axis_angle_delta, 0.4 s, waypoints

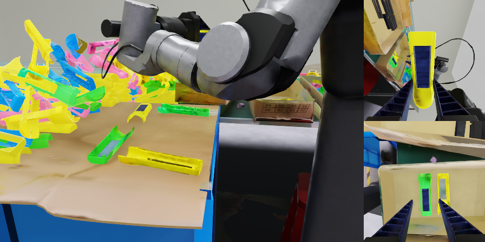R 176 -432 94, 32 10 -94, 30 -95 0, 55. L 321 -83 233, -12 -99 -3, 0 -3 100, 41. Camera 25 683 261, 42 -85 -32, -90 -44 0

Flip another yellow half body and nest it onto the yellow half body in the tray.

right position: 0.0 0.0 0.0; gripper: 5.6
left position: 0.5 0.0 0.3; rotation: -0.76 0.12 0.64 2.4; gripper: 2.5
